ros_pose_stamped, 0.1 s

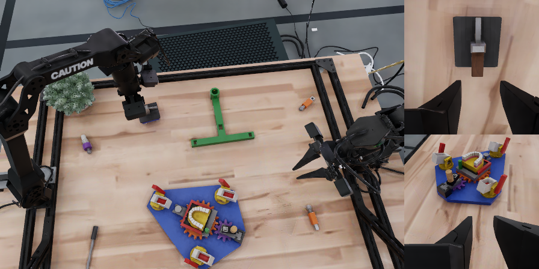R -48 -237 167, -18 82 -55, 98 21 0, 19. L 227 169 108, -1 1 -100, -98 -19 1, 32. Camera -247 8 884, 41 -3 -91, -10 -99 -2
right_pose: {position: {x: -0.0481, y: -0.2370, z: 0.1668}, orientation: {x: -0.551, y: -0.685, z: -0.300, w: 0.371}}
right_gripper: {position: 0.0192}
left_pose: {position: {x: 0.2273, y: 0.1691, z: 0.1083}, orientation: {x: 0.772, y: -0.636, z: -0.004, w: 0.000}}
left_gripper: {position: 0.0317}

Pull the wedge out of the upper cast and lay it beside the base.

right_pose: {position: {x: -0.0480, y: -0.2369, z: 0.1668}, orientation: {x: -0.551, y: -0.685, z: -0.300, w: 0.371}}
right_gripper: {position: 0.0183}
left_pose: {position: {x: 0.2278, y: 0.1672, z: 0.0930}, orientation: {x: 0.769, y: -0.639, z: -0.009, w: -0.012}}
left_gripper: {position: 0.0324}
